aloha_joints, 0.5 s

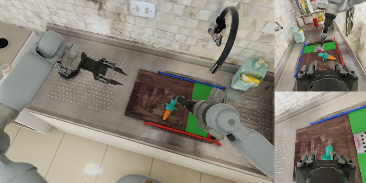R joints -1 55 -33 110 146 -14 75, 521 6 247, 44 39 -81, -6 -89 -46, 41. L joints -29 -19 65 -73 -60 -6 83, 504 256 357, 6 -87 -49, -98 3 -18, 45. Camera 173 102 1025, 40 11 -91, 27 -96 0
[-0.498, -0.331, 1.142, -1.278, -1.042, -0.103, 1.448, 0.44, -0.016, 0.967, -0.577, 1.919, 2.551, -0.245, 1.315, 0.41]

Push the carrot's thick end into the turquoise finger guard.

done
